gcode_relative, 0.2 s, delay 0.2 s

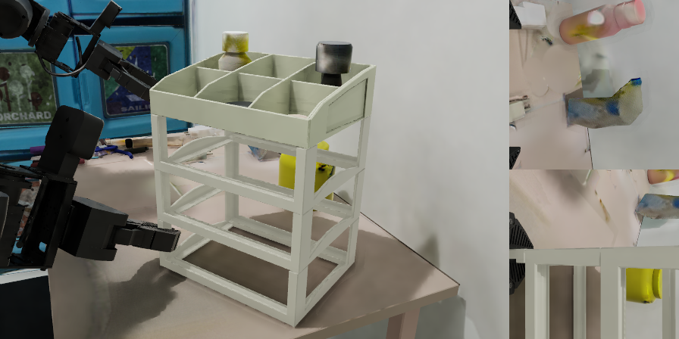R 286 -198 40, 73 47 -50, 55 -84 0, 8. L 380 244 136, 81 -9 -57, -14 -99 -3, 108. Camera 177 -774 374, 36 86 -37, 93 -37 2

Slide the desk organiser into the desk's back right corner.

T1 G91 G1 X4.6 Y2.6 Z-0.1 A-0.1 B-0.2 C-2.1 S0.0
